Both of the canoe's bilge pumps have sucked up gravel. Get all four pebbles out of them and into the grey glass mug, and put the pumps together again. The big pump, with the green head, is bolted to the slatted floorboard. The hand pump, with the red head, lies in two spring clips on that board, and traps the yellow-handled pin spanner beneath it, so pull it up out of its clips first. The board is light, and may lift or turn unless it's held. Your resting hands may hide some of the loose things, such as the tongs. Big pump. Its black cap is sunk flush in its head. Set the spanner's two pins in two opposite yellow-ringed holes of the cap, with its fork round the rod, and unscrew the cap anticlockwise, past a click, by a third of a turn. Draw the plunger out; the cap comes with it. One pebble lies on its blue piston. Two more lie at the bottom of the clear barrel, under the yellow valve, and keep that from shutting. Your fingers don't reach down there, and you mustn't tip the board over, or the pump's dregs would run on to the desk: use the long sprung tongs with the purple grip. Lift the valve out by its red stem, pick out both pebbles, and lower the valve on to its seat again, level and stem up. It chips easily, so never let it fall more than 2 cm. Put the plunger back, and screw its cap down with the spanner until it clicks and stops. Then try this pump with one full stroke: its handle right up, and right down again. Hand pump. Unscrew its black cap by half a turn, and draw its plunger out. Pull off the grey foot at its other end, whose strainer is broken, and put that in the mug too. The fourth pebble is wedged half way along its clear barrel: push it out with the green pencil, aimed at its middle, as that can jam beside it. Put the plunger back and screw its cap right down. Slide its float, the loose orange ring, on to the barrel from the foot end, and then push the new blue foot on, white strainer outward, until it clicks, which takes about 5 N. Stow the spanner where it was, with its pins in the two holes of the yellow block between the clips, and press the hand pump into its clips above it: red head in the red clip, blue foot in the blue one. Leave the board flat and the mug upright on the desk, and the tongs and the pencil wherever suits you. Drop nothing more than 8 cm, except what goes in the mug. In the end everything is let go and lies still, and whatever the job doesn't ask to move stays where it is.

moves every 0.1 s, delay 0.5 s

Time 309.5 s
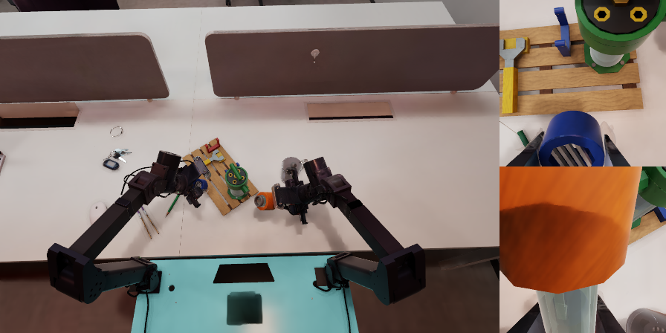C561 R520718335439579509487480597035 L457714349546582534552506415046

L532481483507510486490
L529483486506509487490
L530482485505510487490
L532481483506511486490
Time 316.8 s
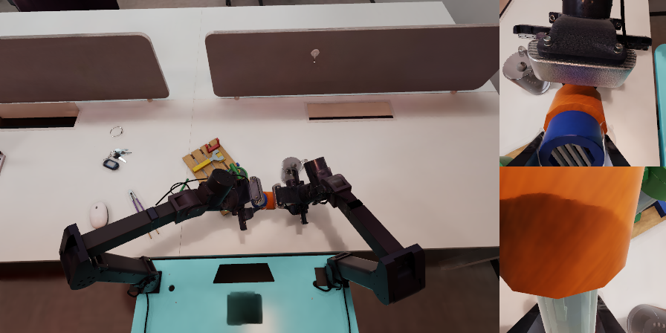C561 R521718336440580509489480597035 L505699329576561523518514403046

R500499499499499500490 L493495499
L494496499
R502501500 L495498498
R503503500 L496500498
R503503500 L497500498
R504503500 L497500499
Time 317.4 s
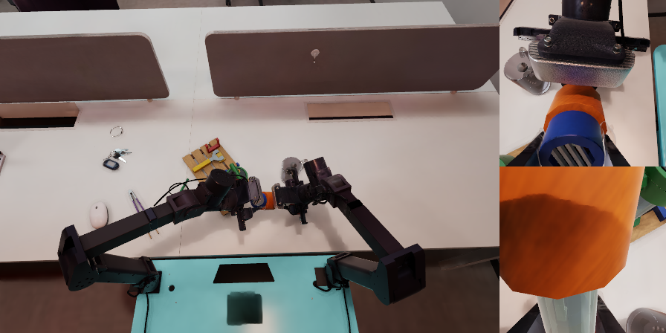C561 R520718335438578509488480597035 L505697329576560523518515403046

R504503500 L496500499
R504503500 L497500499
R504503500 L497500499
R504503500 L497500499
R504503501 L497500499
R503502501 L496500499
R503502501 L497500499
R503502501 L497500500
R503502501 L497500500
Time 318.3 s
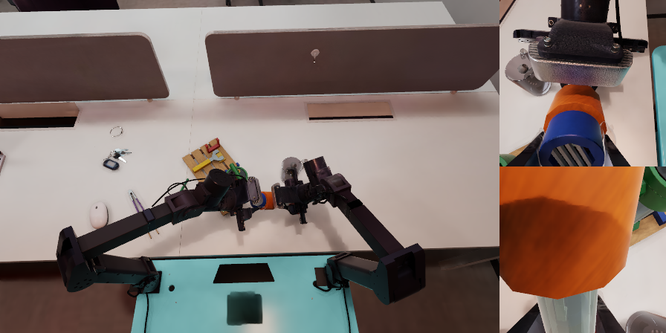C561 R520717335438578508487480597035 L504697328577560523517515403046

R503502501 L497500500
R504502502 L497500500500500501521
R504502502 L497500500500500501521
R503502501 L497500500500500501518
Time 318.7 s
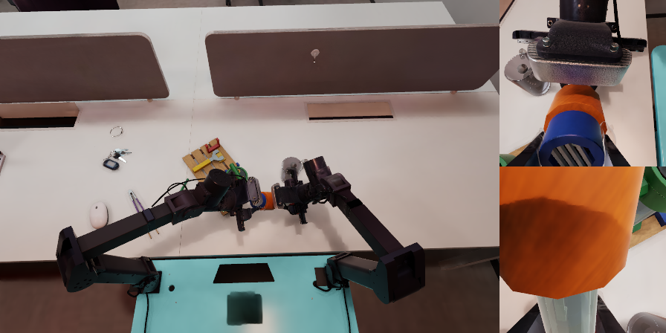C561 R520717335438578507487480597035 L504697328577560522517515403046

R502501502
R502501502
R502501503
R502501503
R502501502 L487492497
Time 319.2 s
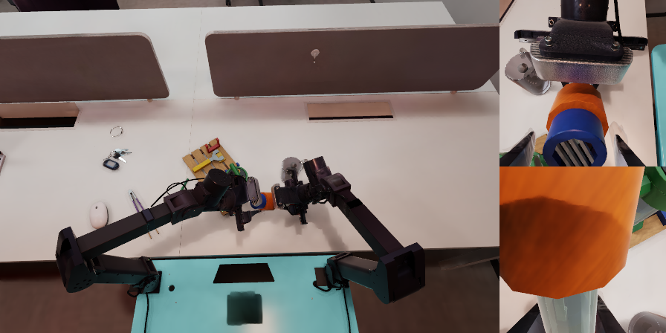C561 R520717335438578507486481597035 L504697328577560522517515403064

R502501502 L475485493500499501500
R502501502 L469482491499500502500
R502501502 L467499491497499508500
R502501502 L465512492495498513500
R501501502 L470517494495497514500
